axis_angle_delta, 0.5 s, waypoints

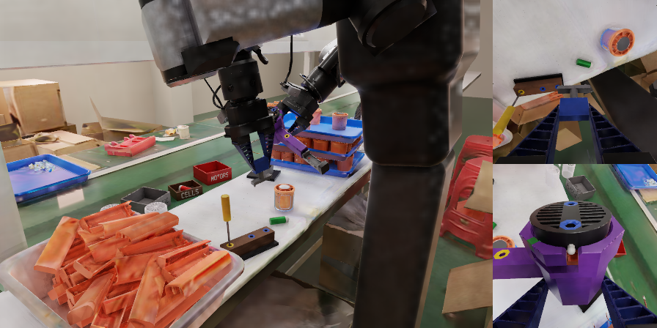R 350 -107 172, 42 60 -68, 91 -32 28, 68. L 230 150 172, -18 -9 -98, -31 -94 14, 40. Camera -192 761 439, 57 -75 -34, -80 -60 -1

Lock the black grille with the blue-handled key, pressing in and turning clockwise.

right position: 0.0 0.0 0.0; gripper: 2.6
left position: 8.9 -12.9 11.4; rotation: -0.95 -0.23 -0.21 19.2; gripper: 0.0
